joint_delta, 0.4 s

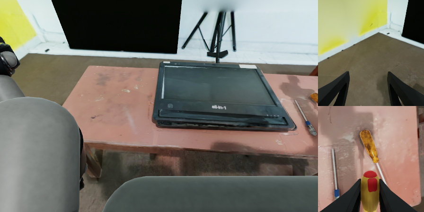R joints -24 75 5 -91 65 83 2, 466 -575 158, 28 -30 -91, -21 -95 24, 22. L joints -8 15 46 -125 5 60 -1, 512 580 245, 71 67 -21, 67 -74 -10, 50. Torso joints 258. Base. Camera 63 61 482, 67 -1 -74, 0 -100 1

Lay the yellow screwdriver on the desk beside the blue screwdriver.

R521539473485568502514478 L500500500500500500500499 B500500500
